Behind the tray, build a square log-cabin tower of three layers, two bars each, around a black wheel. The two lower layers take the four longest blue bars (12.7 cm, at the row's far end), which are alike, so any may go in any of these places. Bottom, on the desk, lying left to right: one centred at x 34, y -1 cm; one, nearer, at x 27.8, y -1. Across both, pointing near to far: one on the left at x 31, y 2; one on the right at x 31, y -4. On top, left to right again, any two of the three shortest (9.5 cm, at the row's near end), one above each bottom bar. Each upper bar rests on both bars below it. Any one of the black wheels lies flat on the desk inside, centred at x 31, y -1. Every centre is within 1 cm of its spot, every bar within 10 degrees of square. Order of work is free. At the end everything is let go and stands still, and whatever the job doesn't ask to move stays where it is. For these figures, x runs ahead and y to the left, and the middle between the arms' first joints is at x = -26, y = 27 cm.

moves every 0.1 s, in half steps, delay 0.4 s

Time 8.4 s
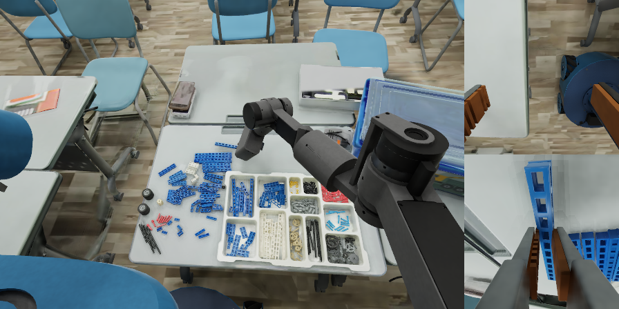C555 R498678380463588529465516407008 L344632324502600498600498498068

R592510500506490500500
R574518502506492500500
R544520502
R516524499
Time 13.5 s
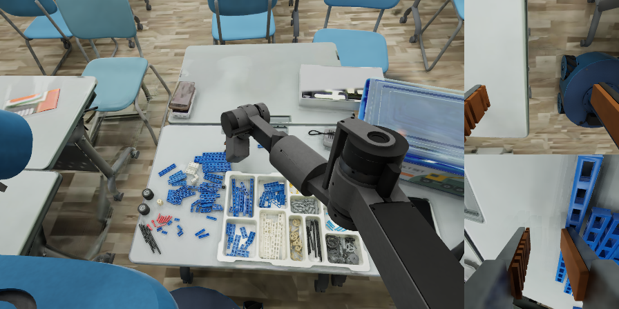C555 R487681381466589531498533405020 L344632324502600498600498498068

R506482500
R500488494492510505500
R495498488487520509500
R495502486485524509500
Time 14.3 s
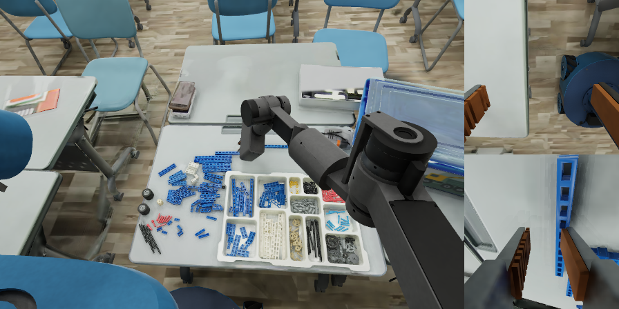C555 R497680379465590526486522403020 L344632324502600498600498498068

hold
hold
hold
R502512502500502500500
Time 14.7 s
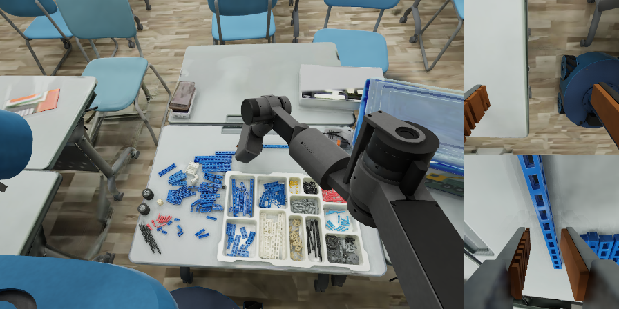C555 R495680377463590523474514404020 L344632324502600498600498498068

R504522504500506500500
R504518502
R500512500
R498506500
hold
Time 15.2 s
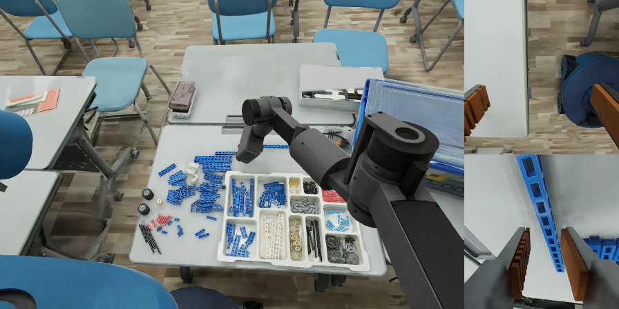C555 R496681377463590524472514405020 L344632324502600498600498498068

R500500500500500500495
R500500500500500500495
R498500500500500500493
R498500500500500500493
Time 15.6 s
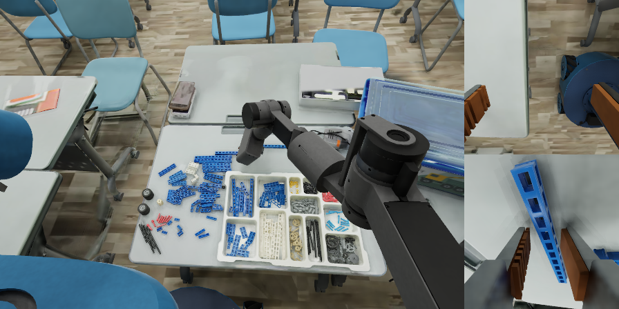C555 R496683377464590524471514405020 L344632324502600498600498498068

R500500500500500500495
R500500500500500500495
R500500500500500500495
R500500500500500500495
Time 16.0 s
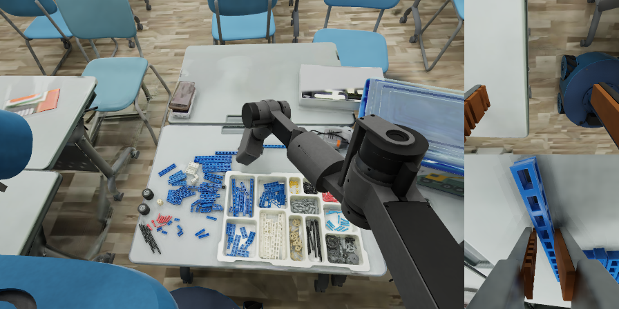C555 R496683377464590524471513405011 L344632324502600498600498498068

R500500500500500500495
R500488502500500500506
R502478504
R524468494500498500500
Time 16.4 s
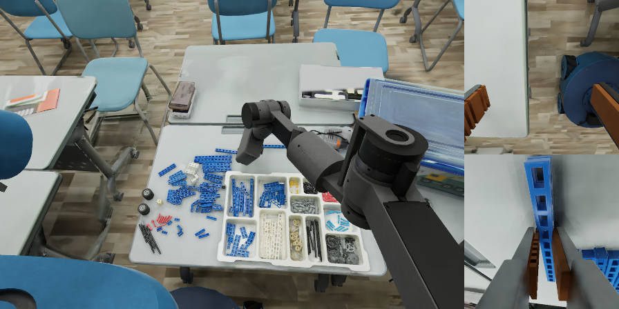C555 R496683377464590524471514405008 L344632324502600498600498498068

R545460484500496500500
R574476476500492500500
R598494472500492500500
R604500467500492500500
R604500469500490500500
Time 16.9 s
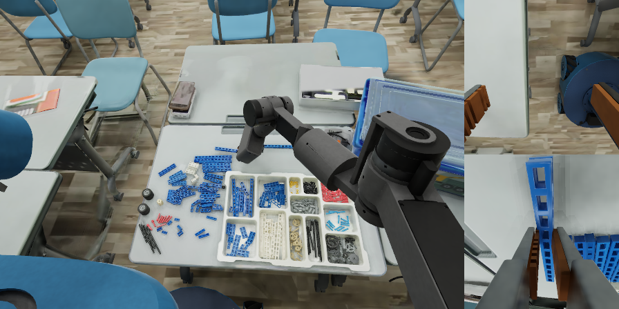C555 R498678376463590523472513405008 L344632324502600498600498498068

R590510474500492500500
R576518478500496500500
R545522486
R520524494
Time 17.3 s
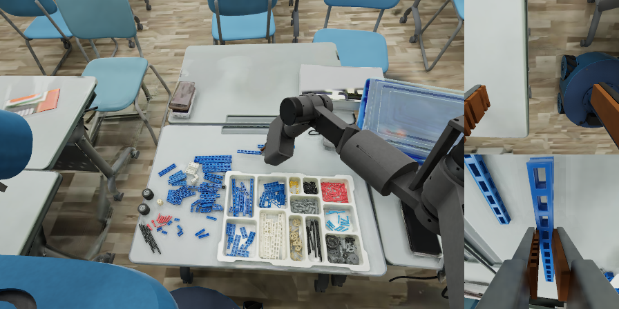C555 R518676370462590521480514403008 L344632324502600498600498498068

R506514498
R500504500
hold
hold
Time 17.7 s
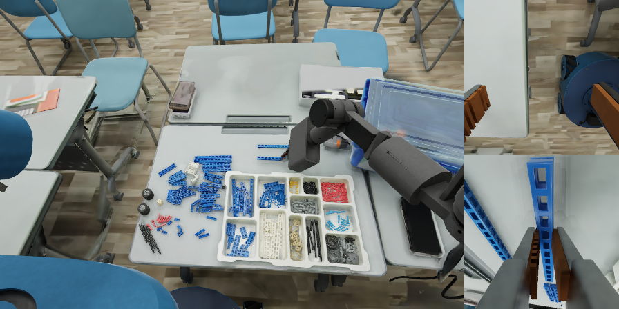C555 R532680366461590520483514403008 L344632324502600498600498498068

hold
hold
R500506500500496500500
R500512500500492500500
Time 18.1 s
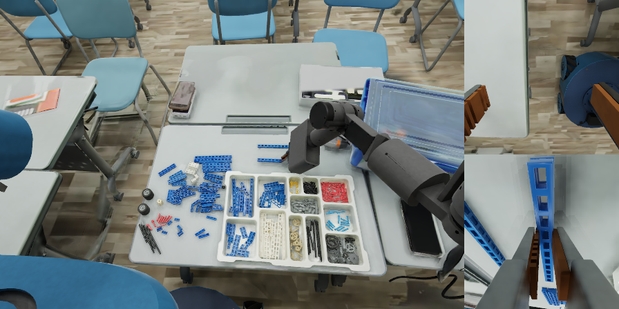C555 R532681366461590519483513402008 L344632324502600498600498498068

R498510500
R498508498
R500504498500500500514
R500500500500500500508
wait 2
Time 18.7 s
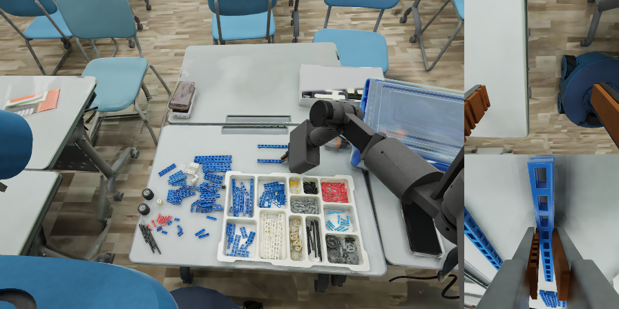C555 R532683366460590518486514402008 L344632324502600498600498498068

hold
hold
R500486500
R498472500
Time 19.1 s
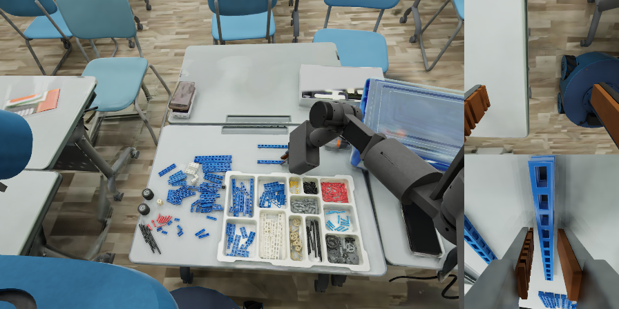C555 R532683366460590518486514402016 L344632324502600498600498498068

R480446496500502500500
R463426491500504500500
R426452482498510504500
R394482475497518508500
R381494470497518510507
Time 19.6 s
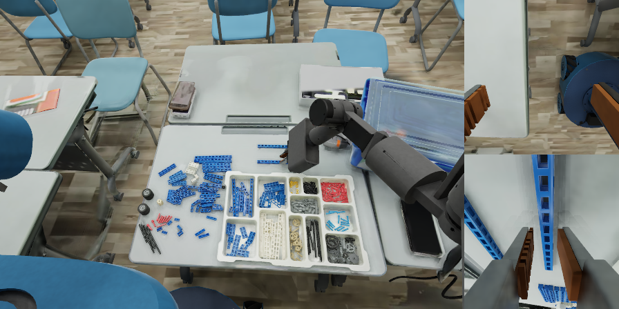C555 R530679365460590518486513402016 L344632324502600498600498498068

R383498470497518508507
R381498470497518508505
R379498470499518508500
R379498470499518508505
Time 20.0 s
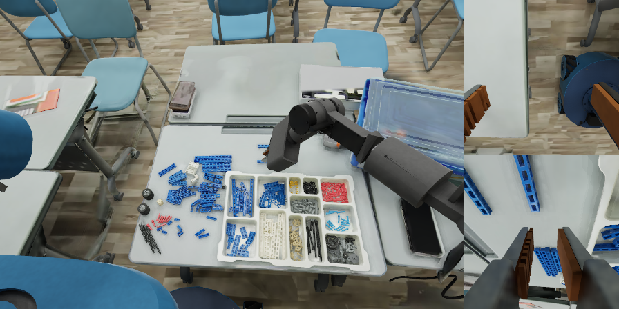C555 R512670361458588521474510404018 L344632324502600498600498498068

R375496468497516510500
R377498468497516510505
R377498468499518508500
R375496468497518508500
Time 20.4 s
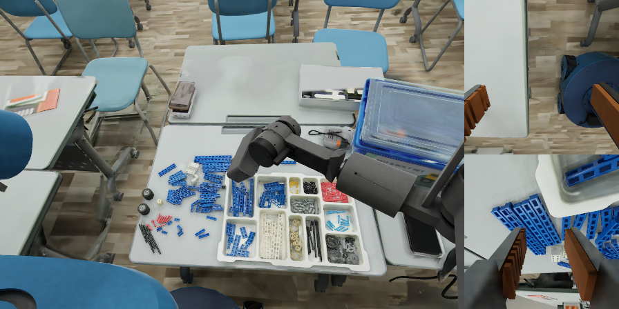C555 R487669355456586525458505409027 L344632324502600498600498498068

R375496466497516510500
R377496468497518510507
R377496466497518508507
R391508469499514506500
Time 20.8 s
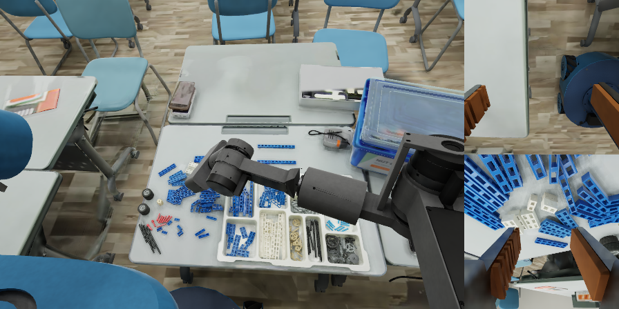C555 R460669349454584530444499417033 L344632324502600498600498498068

R403520472499512506500
R445526485498508504500
R471524488
R490516497
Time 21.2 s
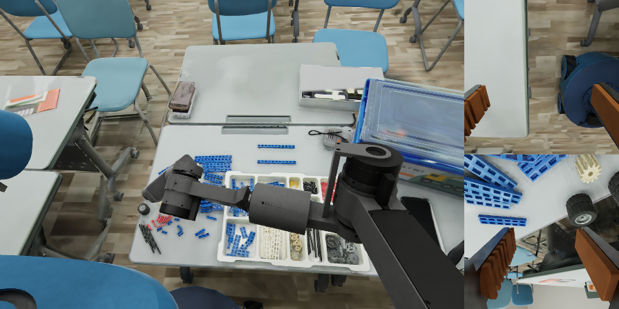C555 R435669343453581535433493426040 L344632324502600498600498498068

R496504498
hold
hold
hold
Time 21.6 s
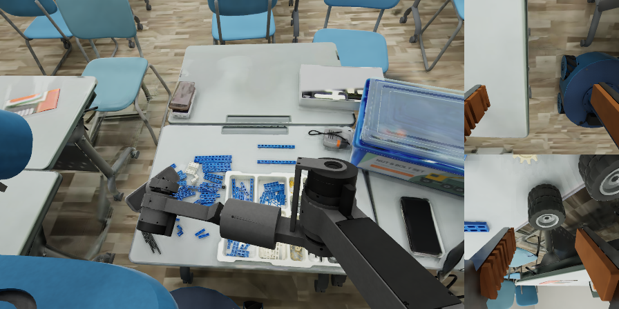C555 R424674340454581536430491430040 L344632324502600498600498498068

R496506504
R493512509
R493518507
R494522504
R496520502
R498516500
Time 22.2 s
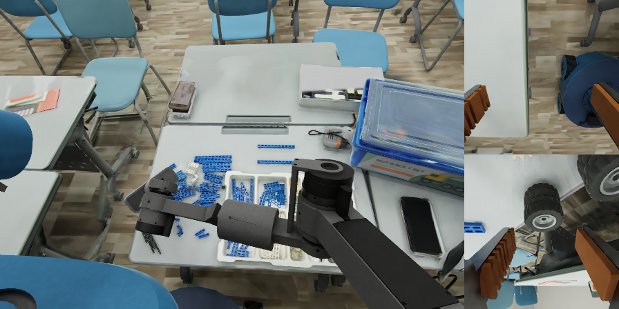C555 R424675340453581537430491429040 L344632324502600498600498498068

R500508500500500500495
R500502500500500500495
R498500498500500500493
R500502498500500500493
